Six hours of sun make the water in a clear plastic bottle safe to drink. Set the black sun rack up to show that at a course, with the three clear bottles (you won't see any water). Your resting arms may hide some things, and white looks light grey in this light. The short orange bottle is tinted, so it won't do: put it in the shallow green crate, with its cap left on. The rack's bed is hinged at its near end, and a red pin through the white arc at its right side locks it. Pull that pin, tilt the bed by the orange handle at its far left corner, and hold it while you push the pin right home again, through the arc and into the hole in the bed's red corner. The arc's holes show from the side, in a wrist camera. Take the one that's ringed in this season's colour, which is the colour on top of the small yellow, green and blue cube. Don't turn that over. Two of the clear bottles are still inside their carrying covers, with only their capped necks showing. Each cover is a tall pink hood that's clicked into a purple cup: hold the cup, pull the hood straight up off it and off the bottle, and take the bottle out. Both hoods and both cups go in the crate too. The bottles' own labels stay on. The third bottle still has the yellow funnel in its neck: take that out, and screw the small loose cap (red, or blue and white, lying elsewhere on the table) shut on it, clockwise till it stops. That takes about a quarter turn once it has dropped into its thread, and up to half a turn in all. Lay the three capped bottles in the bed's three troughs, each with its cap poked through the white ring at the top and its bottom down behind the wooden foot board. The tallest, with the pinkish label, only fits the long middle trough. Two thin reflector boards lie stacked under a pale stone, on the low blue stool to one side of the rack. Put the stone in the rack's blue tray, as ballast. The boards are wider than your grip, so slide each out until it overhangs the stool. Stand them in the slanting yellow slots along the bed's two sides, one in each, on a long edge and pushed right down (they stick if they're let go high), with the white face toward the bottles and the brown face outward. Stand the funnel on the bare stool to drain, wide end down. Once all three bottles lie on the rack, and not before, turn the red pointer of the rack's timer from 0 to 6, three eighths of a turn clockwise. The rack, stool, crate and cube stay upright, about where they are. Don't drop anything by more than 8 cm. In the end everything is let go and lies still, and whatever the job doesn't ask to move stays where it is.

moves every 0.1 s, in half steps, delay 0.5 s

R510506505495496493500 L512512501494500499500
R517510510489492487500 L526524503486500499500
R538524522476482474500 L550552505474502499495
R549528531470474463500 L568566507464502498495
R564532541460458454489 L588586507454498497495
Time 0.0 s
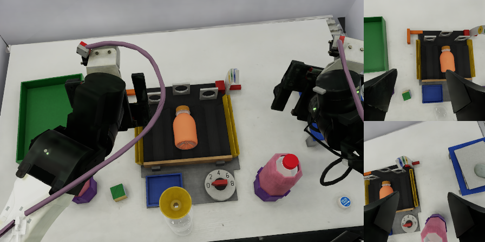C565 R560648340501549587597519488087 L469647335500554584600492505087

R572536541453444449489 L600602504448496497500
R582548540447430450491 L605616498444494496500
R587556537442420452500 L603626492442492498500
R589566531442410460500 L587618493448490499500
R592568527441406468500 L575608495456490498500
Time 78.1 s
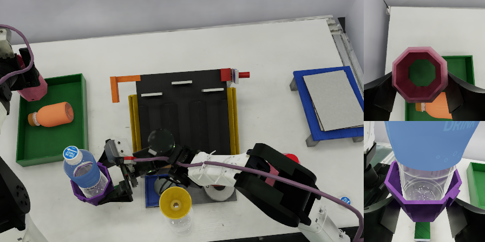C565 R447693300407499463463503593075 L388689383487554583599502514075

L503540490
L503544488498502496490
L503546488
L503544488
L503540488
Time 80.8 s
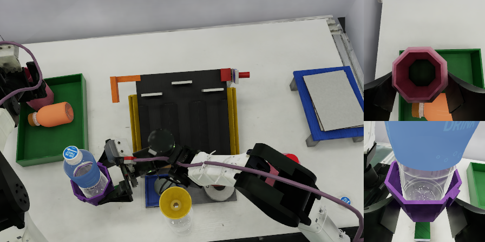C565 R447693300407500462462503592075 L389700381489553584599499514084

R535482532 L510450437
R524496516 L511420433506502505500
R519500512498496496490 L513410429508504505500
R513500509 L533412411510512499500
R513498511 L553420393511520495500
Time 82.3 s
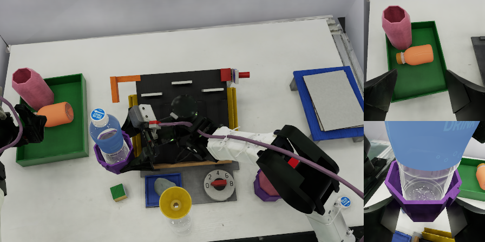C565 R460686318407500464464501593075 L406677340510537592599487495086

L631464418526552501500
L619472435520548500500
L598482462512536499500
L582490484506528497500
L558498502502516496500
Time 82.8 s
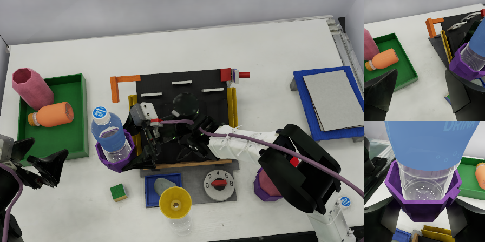C565 R461686319407501464464502593075 L429665317538512591592491463086

L541504512500506496500
L522506518
L512506519496494496500
L500508516496492498500
L495510514494492497500
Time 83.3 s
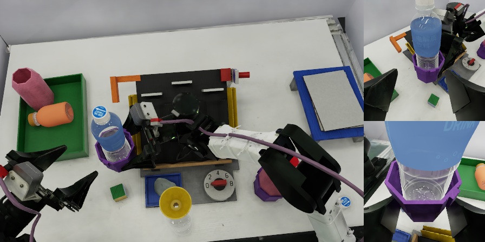C565 R461686319407501464464501593075 L449657307562500579579502438086

L495510512494492497500
L495510508496494498500
L497510508496494498500
L497510506496496498500
L499510506494496497500
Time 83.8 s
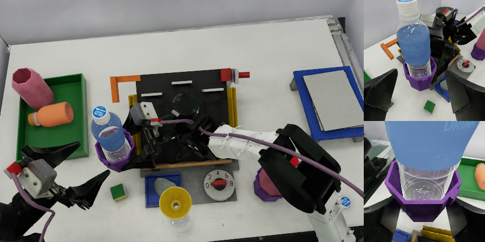C565 R461686319407501464464501593075 L454657308565499576576503435086

L500510504
L500510502
L498508500
L500506498
L500504498
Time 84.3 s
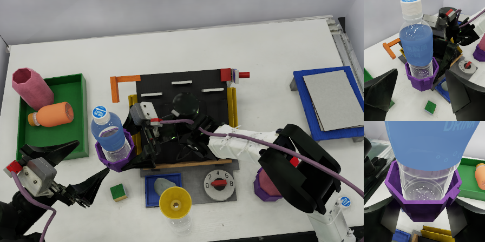C565 R461686319407501464464501593075 L454657309564499577577503436086

hold
hold
hold
hold
hold
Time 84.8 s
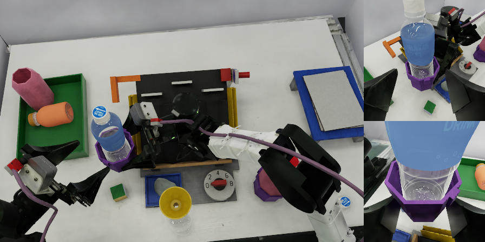C565 R461686319407501464464501593075 L454658310563500578578501437086

L495496491502498500500
L488492483502496500500
L479486468502488502500
L472484457502482502500
L477484449500478500500
L481484446498478498500
L489488453496482498500
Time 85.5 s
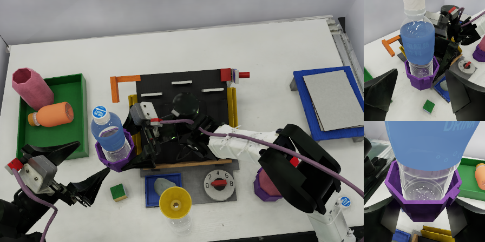C565 R461686319407501464464501593075 L454658309562500578578500438086

L494490461496486496500
L501488472496492496500
L504486476498494498500
L508484483
L509482487
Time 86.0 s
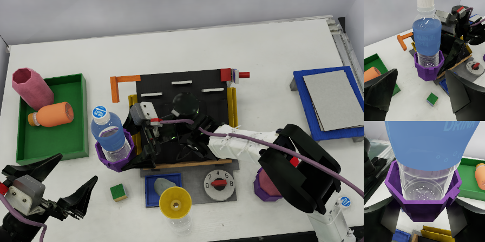C565 R461686319407501464464501593075 L447656302548499588588503452086

L509480491
L509480493
L509478493
L509478493
L507480493
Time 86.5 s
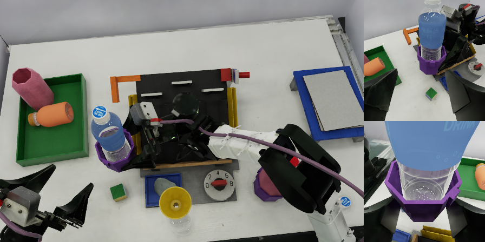C565 R461686319407501464464501593075 L445657298541500591591500459086

L505488494
L502496498
hold
hold
hold
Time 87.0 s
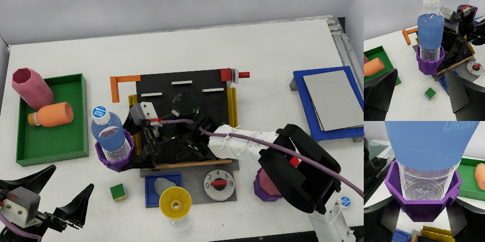C565 R461686319407501464464501593075 L446655298542500591591501458086

L501500508500506500500
L503502514500512502500
L504504524498522502500
L505504535498528502500
L508506543500534504500
L513502548503538506500
L525498557507536509500
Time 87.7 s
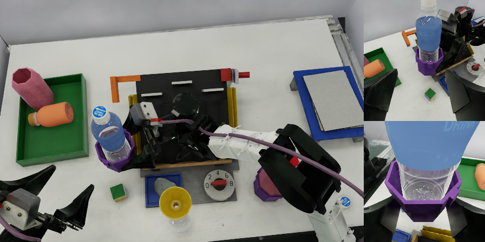C565 R461686319407501464464501593075 L446654297542500591591501458086

L532494565509532509500
L540490566513522511500
L538486566515508512500
L532484559517498512500
L525482555517492510500
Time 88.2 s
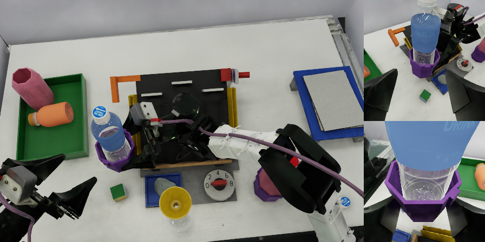C565 R461686319407501464464501593075 L448658305560504580580490440086

L517482550517490508500
L513484550516490506500
L514486546514490505500
L516484542512492505500
L513482535512494505500
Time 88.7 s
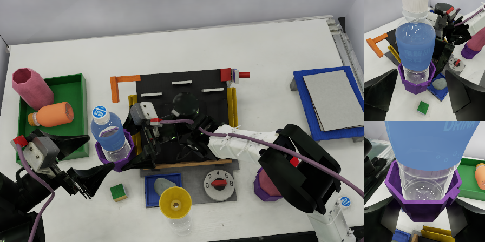C565 R461686319407501464464501593075 L458659314572505570570490429086

L507482529512494505500
L502482522514494503500
L500484516514494503500
L499486512512496503500
L499488510510496503500
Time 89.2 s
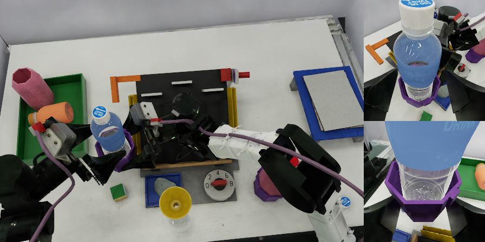C565 R461686319407501464464501593075 L463660321571506571571491430086

L499490508510498503500
L499490508510498503500
L499492506508498503500
L500496504
hold
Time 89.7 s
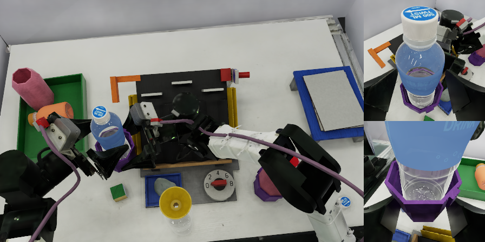C565 R461686319407501464464501593075 L463659323569505572572493431086

hold
hold
hold
L500504498
L500504498
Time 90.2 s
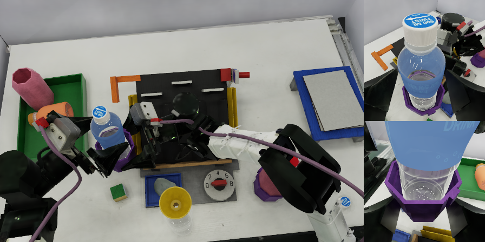C565 R461686319407501464464501593075 L463658324569503573573496432086

L500504498
L500504498
L500504498
L500504498
L500504498
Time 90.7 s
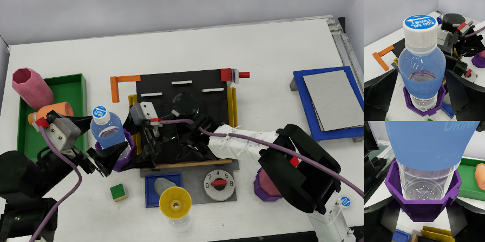C565 R461686319407501464464501593075 L463658324568503573573497432086

L500504498
hold
hold
L500504498
hold
hold
L500504500498500500460
L500504500498500500460
L500504500498500500460
L500504500498500500460
L500504500498500500460
L500504500498500500460
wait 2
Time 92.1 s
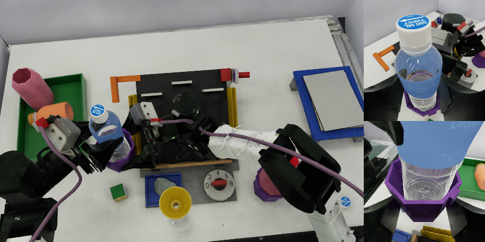C565 R461686319407500464464501593075 L463657324568503573573497432053

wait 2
L500486498
L500472496
L500442498
L500412500498500500490
L500386504
L500380504
L500408502
L500432502
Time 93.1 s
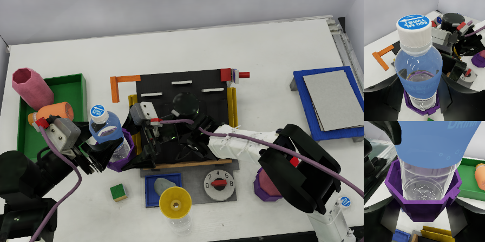C565 R461686319407500464464501593075 L463657323568505573573495432053

L500450500
L500456502504500500490
L500460502506500501490
L500464502508500501490
L500466502510500501490
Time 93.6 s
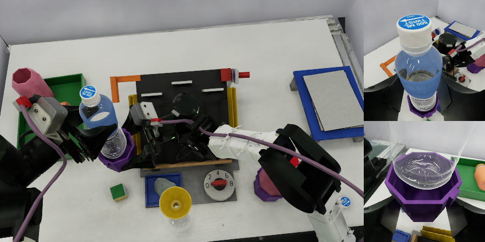C565 R461686319407500464464501593075 L463640324568504573573496432053

L500466502510500501490
L500466504512500501490
L500468504512500501490
L500478502508500501490
L500486502506500501490
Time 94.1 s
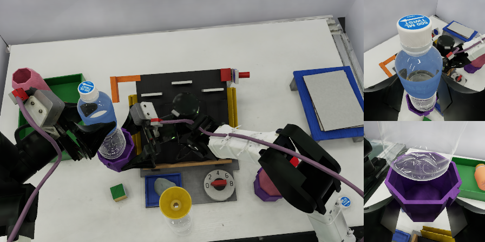C565 R461686319407500464464501593075 L463638324568507573573493432053

L500490502
L500494502
L500496502
hold
hold
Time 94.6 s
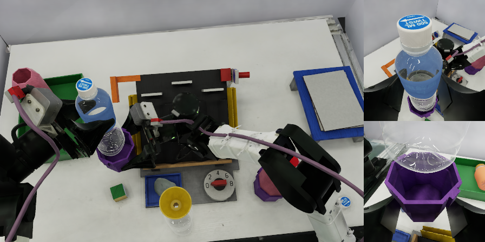C565 R461686319407500464464501593075 L463635324568505573573495432053

hold
hold
R516508498499502494490
R532516497497502488490
R571526495494504475490
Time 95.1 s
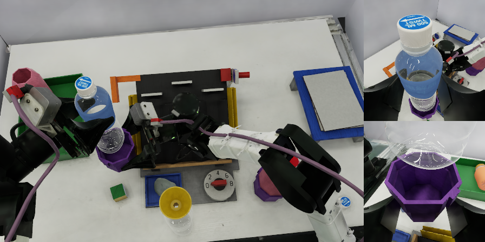C565 R461686319407500464464501593075 L463634324568504573573497432053

R607528493493506467490
R633498495493510465490
R643468496495512469490
R636442491496514476490 L504510504492498499490
R630430489496518481490 L507520509484494498490
R620424482497522492490 L515542516466488499490
R617422479496526500490 L520564522450480499490
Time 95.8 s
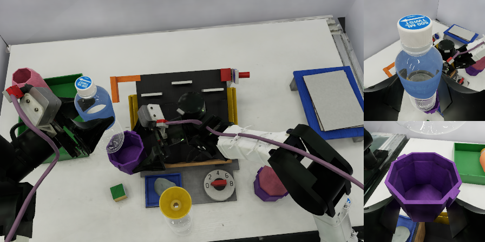C565 R472690320406511468469509595075 L463634324568504573573497432053

R617428477499530508490 L521592528431468505490
R617430479500534516490 L519616532419458510490
R604442480502534518490 L513634529410448519490
R590448483504532522490 L506644523407442525490
R565460488504524519490 L503648512410438535490
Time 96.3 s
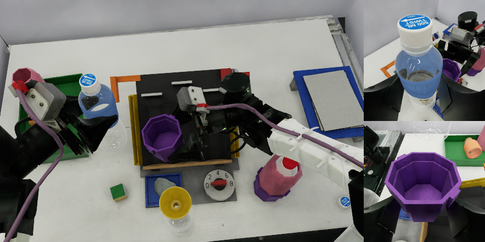C565 R492673321404517480481507598075 L465635326568507573574493433053

R549476491500520516490 L500650504413436544490
R533490495499514510490 L501648494421438550490
R524502496497512508490 L497648486426440555490
R516506500495508506490 L501640470435446550490
R512510501496508504490 L506630456444452543490
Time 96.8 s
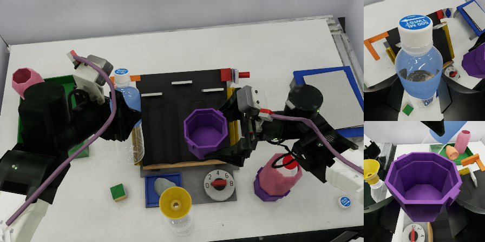C565 R513658317400507499499501600075 L474652333551545573586476455053

R508512501496506502490 L499608466459462530490
R506514501496506500490 L492592483474470522490
R506514501496506500490 L480570504485480513490
R508514501496506500490 L476558518491488509490
R506512501 L480548522495492506490
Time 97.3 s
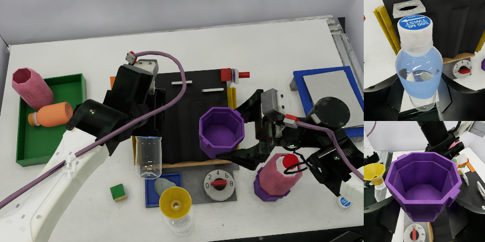C565 R518653316400500505505499600075 L482678335515584553599490489053

R504506502 L480544524497492506490
L480536516499494506490
L483530508499496506490
L482522502497496506490
L478522496495496508490
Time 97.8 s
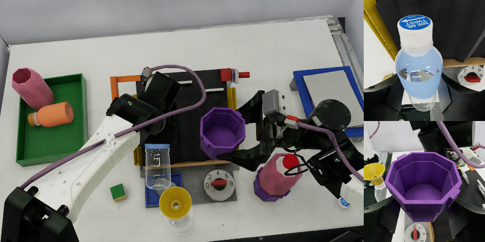C565 R519654316400500507507500600075 L484693335501591541600499500053

L477524492493496509490
L475522489493496509490
L475520489493496507490
L477518490495496508490
L477518490495496508490
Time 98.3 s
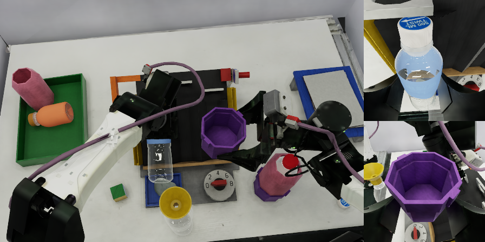C565 R519655316400500508508501600075 L485695339502590543600497502053

L483516490495498508490
L491508493
L496504496
L496502496
L499502494
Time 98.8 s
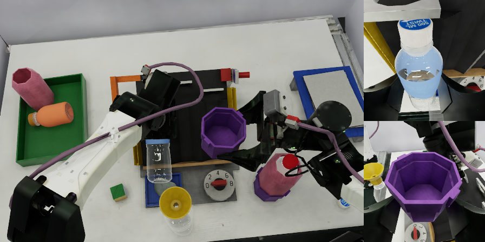C565 R519655316400500508508501600075 L484697339500591542600499503053

L499502494
L499502494
L498502496
L500502496
hold
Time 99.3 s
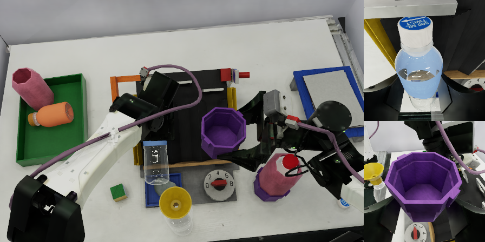C565 R519655316400500508508501600075 L482698338498591542600501504053

hold
hold
L501498506498500500490
L501494512
L500494518498498498490
L504486524
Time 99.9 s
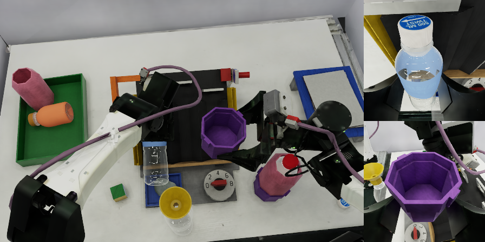C565 R519655316400500508508501600075 L482698338497591540600502504053

L506478525505498494490
L508476521505500494490
L511478515505500494490
L509480515505500494490
L509480513505500494490
L509480513505500494490
L509482513505500494490
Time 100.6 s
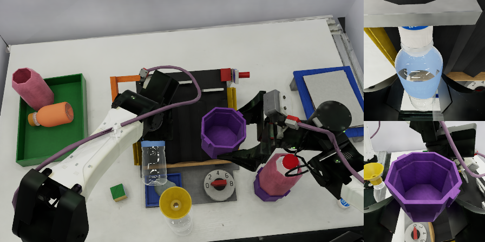C565 R519655316400500508508501600075 L481700338495593537600504505053

L507488509
L504496502
hold
hold
hold
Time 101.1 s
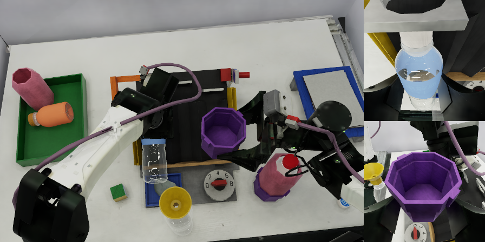C565 R519655316400500508508501600075 L481698340496592539600503505053

hold
hold
L502500502
L501498506
L501494510
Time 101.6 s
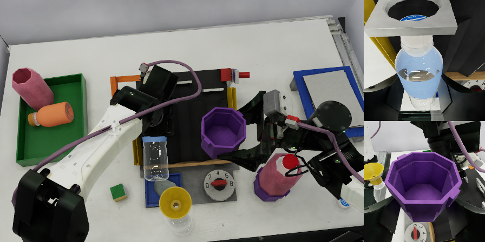C565 R519655316400500508508501600075 L482698340497592539600501504053

L500492516
L499492512
L499494512
L499496510
L499496510
L499496512
L499494512
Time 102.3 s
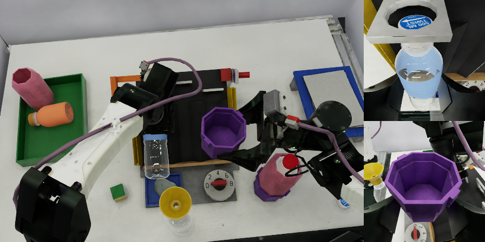C565 R519655316400500508508501600075 L482697342497592539600501505053

L499494510
L499494512
L499494512
L499496510
L499496512
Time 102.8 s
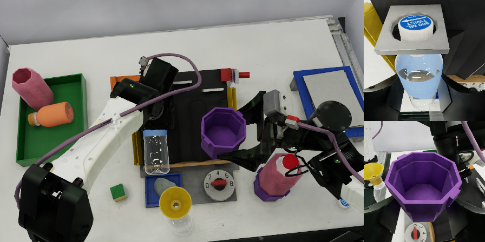C565 R519655316400500508508501600075 L482696345497592539600501505053

L497494510
L499494510
L499494510
L499496510
L499498508
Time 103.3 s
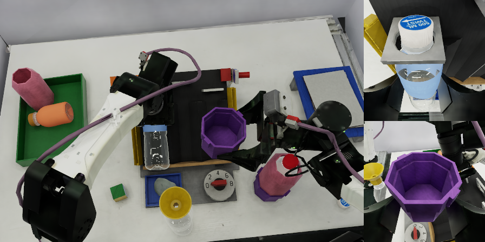C565 R519655316400500508508501600075 L482695347497592539600501505053

L498498504
hold
hold
hold
hold
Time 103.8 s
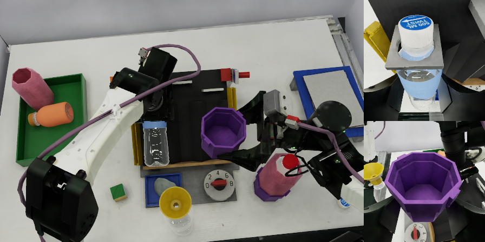C565 R519655316400500508508501600075 L482694349497592539600501505053

L502500502508502501490
L502502502514502501490
L500504504518500502490
L500500504520500502490
L496494504522500502490
L495494506524500504490
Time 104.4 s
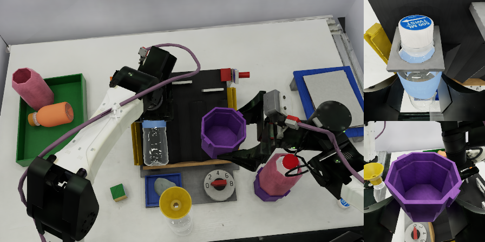C565 R519655316400500508508501600075 L482694349497592539600501505053

L496494504524498504490
L496496502524498504490
L496498502522498504490
L496498502520498504490
L496498502516498504490
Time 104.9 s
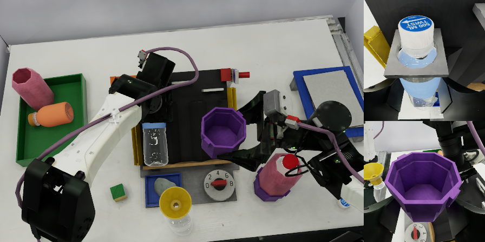C565 R519655316400500508508501600075 L481697350498590544600500504053

L496498502512498505490
L496498502510498505514
L498498502508498505514
L498498502508498505514
L498496500508498505500
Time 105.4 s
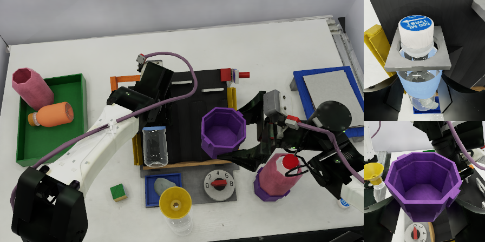C565 R519655316400500508508501600075 L481697350499586552600499504053

L494496499506498503500
L494496499
L496496500
L498496500
L498496500
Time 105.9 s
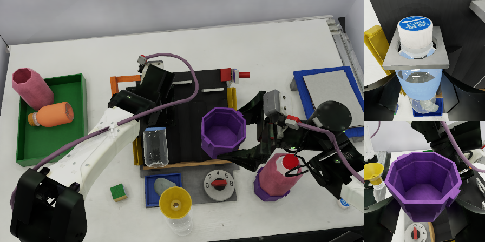C565 R519655316400500508508501600075 L481697350498584554600500504065

L498496500
hold
L499480490
L500464482498496498500
L501442466
L507424454
L509414449500500496500
L511412447
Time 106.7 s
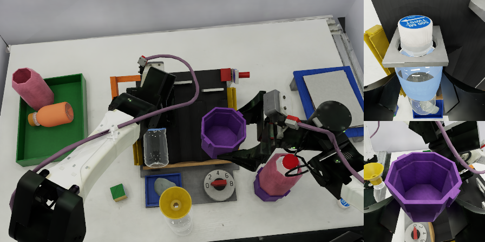C565 R519655316400500508508501600075 L481697350497583556600501505065

L501404454498498496500
L490400459494496495500
R486504503500494498490 L479394470492496495466
R473506505498488496490 L469394471488498497466
R452514517497484492490 L463398472488496497475
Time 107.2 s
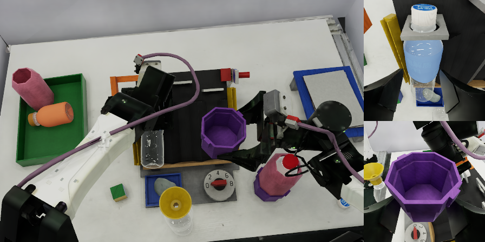C565 R519655316400500508508501600075 L480688344495582556600503505066

R435510526499478490490 L454406475488496497500
R412508532501474490490 L458434478486498499500
R402514535499472490490 L466458481484500500500
R394526536501474492490 L476482484482502500500
R390530535504476496490 L481490486482504498500
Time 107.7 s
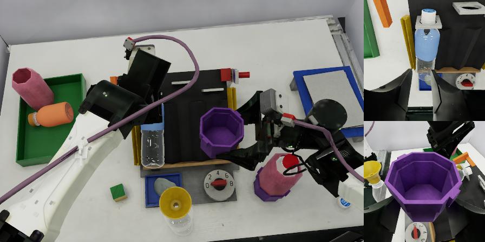C565 R517659319400504507507506600075 L477663340495580560600501507032

R388530533510482505490 L483496488484504496500
R384524533513490511490 L485496490488504495500
R386500533518496518490 L494512497491504493500
R390474537522502524490 L502528502491506493500
R410450537524504526490 L508532503493506493500
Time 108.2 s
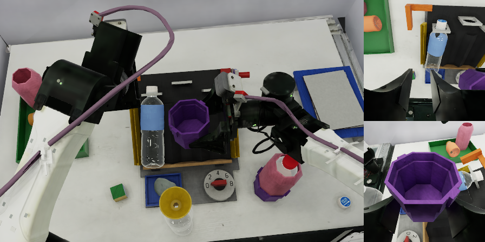C565 R500667327401512493495511599075 L468647338491579560599502512032

R428442533522506526490 L512530503495506491500
R449446523518504522490 L515518508499504490500
R458450516514504517490 L517510510503504488500
R467456509513502513490 L517506510503504488500
R473460505509502511490 L515504508501504488500
